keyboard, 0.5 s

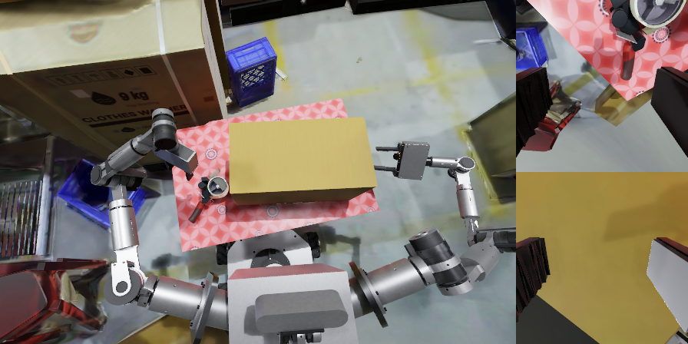R 488 921 330, -95 26 17, 4 64 -77, 72. L -282 830 250, -14 97 -19, 88 3 -47, 71. Camera 1116, 0 96 28, 100 0 0

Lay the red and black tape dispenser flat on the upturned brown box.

L> d3 f23 s14 l1
